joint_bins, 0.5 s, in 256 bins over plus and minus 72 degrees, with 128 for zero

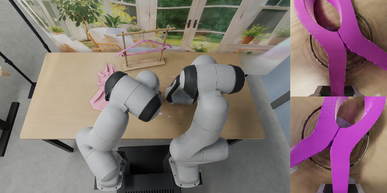R joints -1 22 -3 -152 7 173 6, 403 -259 32, 0 0 -100, 48 -88 0, 12. L joints -55 30 19 -137 -34 163 69, 408 -18 26, 0 1 -100, -50 -87 0, 12. Camera -143 22 1154, 45 -2 -89, -4 -100 0

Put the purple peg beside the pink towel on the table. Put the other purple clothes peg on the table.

127 128 128 128 127 128 129 22 129 128 127 128 129 128 128 19
